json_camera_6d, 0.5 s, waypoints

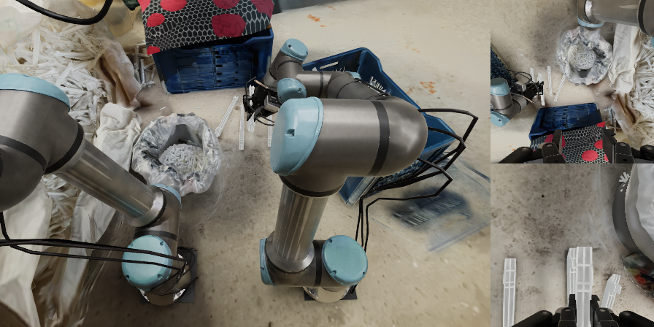R 22 -167 1055, -39 50 78, -92 -23 -32, 17. L -167 -254 406, -1 6 100, -100 1 -1, 49. Camera 934, 1 -53 -85
{"right": {"position": [0.022, -0.167, 1.055], "rotation": [-0.020, 0.838, -0.545, -0.921, -0.228, -0.317], "gripper": 0.017}, "left": {"position": [-0.167, -0.254, 0.406], "rotation": [0.006, 0.998, -0.056, -1.000, 0.005, -0.008], "gripper": 0.049}}

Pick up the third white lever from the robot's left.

{"right": {"position": [-0.004, -0.203, 1.002], "rotation": [0.017, 0.847, -0.532, -0.700, -0.370, -0.611], "gripper": 0.001}, "left": {"position": [-0.167, -0.254, 0.406], "rotation": [0.006, 0.998, -0.056, -1.000, 0.005, -0.008], "gripper": 0.050}}
